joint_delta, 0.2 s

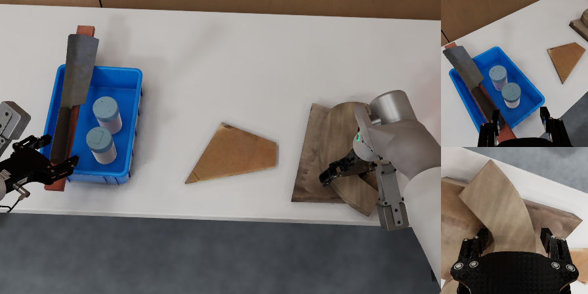R joints 89 14 -134 -30 -70 -61 -23, 566 -227 45, 3 12 -99, -33 94 11, 71. L joints -17 62 18 -99 -53 37 -21, 524 284 196, 67 -45 -59, -56 -83 1, 58. Camera 115 -13 1123, 42 2 -91, 5 -100 0

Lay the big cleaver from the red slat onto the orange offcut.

R528520507459517494527501 L430410519535491605620499
